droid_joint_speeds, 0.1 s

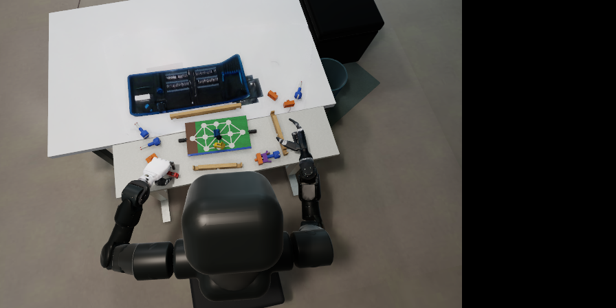R joints -7 -16 -6 -2 -5 17 9, 470 -254 71, 63 78 -6, 77 -61 17, 86, tips -34 68 169, -35 167 176, -33 94 115, -52 95 113, -70 99 108. L joints -3 39 -4 -33 42 4 -53, 320 228 46, -1 -34 -94, 93 -35 12, 34, tips 3 88 164, 5 145 178, 14 99 112, 32 102 111, 50 107 111. Camera 25 -5 1151, 31 -2 -95, -8 -100 -1

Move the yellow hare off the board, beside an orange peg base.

[-0.03, -0.11, 0.08, -0.38, -0.12, 0.31, 0.06, 0.00, 0.000, 0.000, 0.000, 0.000, 0.000, 0.000, 0.000, 0.000, 0.000, 0.000, 0.000, 0.000, 0.000, 0.000, 0.000, 0.00, -0.02, 0.04, -0.01, -0.01, 0.07, -0.01, 0.53, 0.000, 0.000, 0.000, 0.000, 0.000, 0.000, 0.000, 0.000, 0.000, 0.000, 0.000, 0.000, 0.000, 0.000, 0.000]
